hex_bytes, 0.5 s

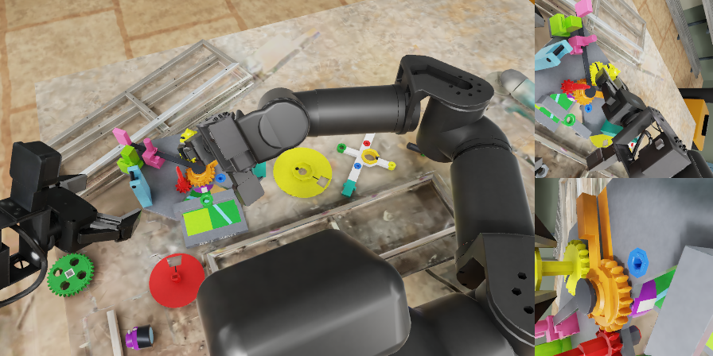R -154 673 493, -48 71 52, -75 -2 -66, 42. L -237 550 300, 43 57 70, 85 1 -53, 106. Camera 877, 0 86 52, 100 0 0

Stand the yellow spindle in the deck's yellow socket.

80E7FC8178008008007807F386F80E6997D291915C
